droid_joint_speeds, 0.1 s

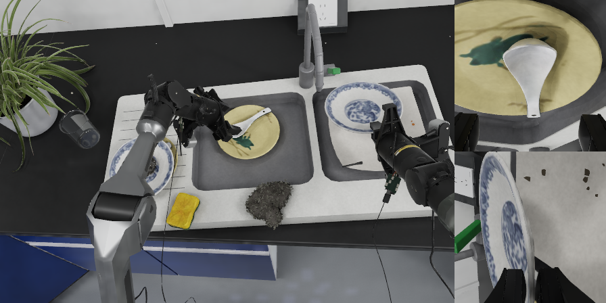R joints 14 98 -58 0 2 92, 456 -183 145, 80 19 -57, -55 -14 -82, 5. L joints -6 133 -117 -29 60 -116, 534 146 93, 31 -45 -84, 86 51 5, 60. Camera 19 -8 855, 48 17 -86, 7 -98 -16

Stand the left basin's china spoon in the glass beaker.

[-0.15, 0.13, -0.14, 0.08, 0.23, -0.08, 1.00, 0.00, 0.00, 0.00, 0.00, 0.01, 0.00, 0.39]
